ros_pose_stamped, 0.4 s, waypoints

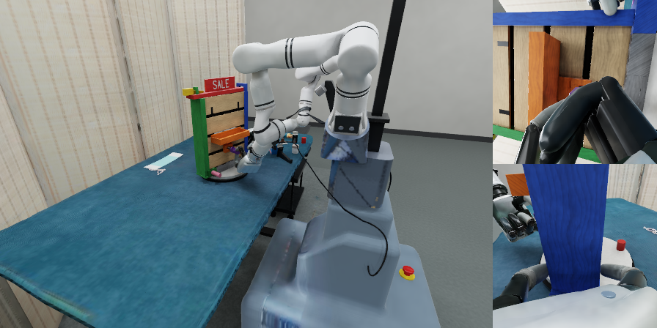R 437 -127 87, 15 96 -25, 98 -17 -5, 60, tips -4 84 135, -14 134 153, -15 87 76, -34 79 72, -51 80 66. L 399 22 119, 81 -53 25, 20 -15 -97, 11, tips 0 96 116, 21 112 147, 21 87 84, 37 78 73, 54 80 67. Camera 1 906 486, 34 -85 -40, -93 -37 -1
right_pose: {position: {x: 0.4369, y: -0.1272, z: 0.0868}, orientation: {x: -0.615, y: -0.497, z: -0.455, w: 0.410}}
right_gripper: {position: 0.0604}
right_thumb: {thumb_x: -0.0042, thumb_y: 0.0840, thumb_z: 0.1346}
right_index: {index_x: -0.0138, index_y: 0.1345, index_z: 0.1529}
right_middle: {middle_x: -0.0154, middle_y: 0.0868, middle_z: 0.0764}
right_ring: {ring_x: -0.0342, ring_y: 0.0787, ring_z: 0.0725}
right_little: {little_x: -0.0514, little_y: 0.0802, little_z: 0.0662}
left_pose: {position: {x: 0.3989, y: 0.0215, z: 0.1186}, orientation: {x: -0.296, y: 0.535, z: -0.699, w: 0.370}}
left_gripper: {position: 0.0115}
left_thumb: {thumb_x: 0.0003, thumb_y: 0.0956, thumb_z: 0.1160}
left_index: {index_x: 0.0210, index_y: 0.1120, index_z: 0.1465}
left_middle: {middle_x: 0.0212, middle_y: 0.0867, middle_z: 0.0837}
left_ring: {ring_x: 0.0370, ring_y: 0.0776, ring_z: 0.0726}
left_little: {little_x: 0.0544, little_y: 0.0803, little_z: 0.0673}

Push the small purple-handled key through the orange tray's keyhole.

right_pose: {position: {x: 0.4371, y: -0.1268, z: 0.0874}, orientation: {x: -0.614, y: -0.497, z: -0.454, w: 0.412}}
right_gripper: {position: 0.0550}
right_thumb: {thumb_x: -0.0042, thumb_y: 0.0838, thumb_z: 0.1348}
right_index: {index_x: -0.0139, index_y: 0.1343, index_z: 0.1529}
left_pose: {position: {x: 0.3959, y: 0.0212, z: 0.1166}, orientation: {x: -0.288, y: 0.545, z: -0.691, w: 0.377}}
left_gripper: {position: 0.0000}
left_thumb: {thumb_x: 0.0004, thumb_y: 0.0954, thumb_z: 0.1165}
left_ring: {ring_x: 0.0370, ring_y: 0.0777, ring_z: 0.0725}
